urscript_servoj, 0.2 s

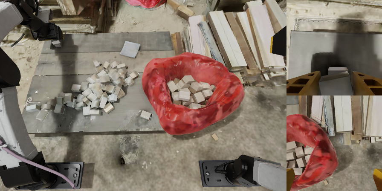R joints -12 77 99 -84 -6 -11, 276 -352 307, 49 1 -87, 1 -100 -1, 94. L joints 11 145 129 -48 3 5, 586 415 38, 44 4 -90, 9 -100 -1, 36. Camera 52 0 548, 40 -1 -91, -1 -100 1
servoj([-0.2145, 1.3373, 1.7210, -1.4589, -0.1098, -0.1879]) # right
rq_move(0) # right
servoj([0.1849, 2.5346, 2.2581, -0.8357, 0.0485, 0.0914]) # left
rq_move(156) # left

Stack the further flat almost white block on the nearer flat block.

rq_move(113) # left
